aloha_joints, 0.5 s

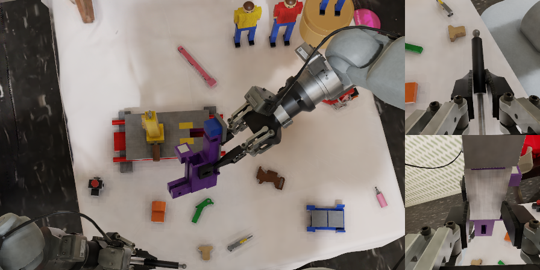R joints -2 41 -72 75 72 12 -72, 330 -46 250, -33 92 -22, 89 22 -40, 34. L joints 39 -33 44 -91 -8 -15 47, 197 112 50, -24 -67 -70, -94 34 -1, 13. Camera 107 33 1359, 23 -6 -97, -25 -97 0
[0.682, -0.569, 0.763, -1.591, -0.143, -0.267, 0.829, 0.12, -0.040, 0.708, -1.263, 1.307, 1.254, 0.218, -1.263, 0.34]

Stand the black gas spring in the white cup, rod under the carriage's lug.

[0.791, -0.476, 0.729, -1.700, -0.075, -0.320, 0.510, 0.00, 0.066, 0.623, -1.242, 1.528, 1.164, 0.104, -0.940, 0.00]
